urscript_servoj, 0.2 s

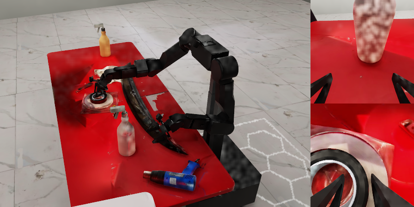R joints -41 27 18 -53 -32 2 54, 627 -385 30, 59 -2 -81, -3 -100 1, 46. L joints -3 -6 2 112 5 0 -42, 441 238 91, 93 1 -38, 0 -100 -3, 99. Camera 875 1481 1208, -29 -77 -56, -94 35 0
servoj([-0.7143, 0.4752, 0.3216, -0.9263, -0.5553, 0.0263, 0.9485]) # right
rq_move(138) # right
servoj([-0.0438, -0.1053, 0.0371, 1.9527, 0.0834, 0.0059, -0.7274]) # left
rq_move(2) # left

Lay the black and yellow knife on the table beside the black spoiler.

servoj([-0.7112, 0.4710, 0.3208, -0.9340, -0.5534, 0.0195, 0.9447]) # right
rq_move(124) # right
rq_move(3) # left
